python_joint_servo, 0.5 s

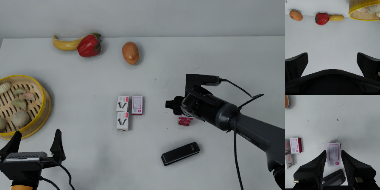R joints 40 101 -60 -23 42 60, 315 -108 80, 33 -3 -94, -9 -100 0, 43. L joints 2 -3 0 -3 17 -1, 183 300 196, 98 4 -20, -5 100 -3, 100. Camera 3 2 830, 43 4 -90, 3 -100 -3
right.servo_j([0.691, 1.771, -1.055, -0.405, 0.740, 1.052])
right.gripper.move(0.043)
left.servo_j([0.042, -0.050, -0.009, -0.056, 0.292, -0.022])
left.gripper.move(0.100)

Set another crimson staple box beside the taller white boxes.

right.servo_j([0.689, 1.772, -1.055, -0.405, 0.737, 1.047])
right.gripper.move(0.032)
